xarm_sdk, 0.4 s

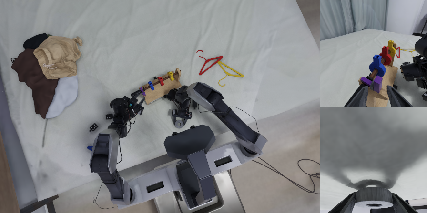R 221 -58 15, -58 33 -74, -51 -86 1, 49. L 404 103 222, 50 -65 -57, -79 -61 0, 29. Camera 173 82 1302, 14 -5 -99, -34 -94 0
right.set_servo_cartesian([221.4, -57.6, 15.3, 179.3, 42.1, -30.9])
right.set_gripper_position(445)
left.set_servo_cartesian([404.3, 103.3, 221.5, 179.9, -55.3, -52.5])
left.set_gripper_position(259)

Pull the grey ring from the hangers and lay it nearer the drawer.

right.set_servo_cartesian([222.1, -56.5, 12.1, 179.6, 42.6, -30.8])
right.set_gripper_position(72)
left.set_servo_cartesian([404.3, 103.4, 221.5, 180.0, -55.3, -52.5])
left.set_gripper_position(268)
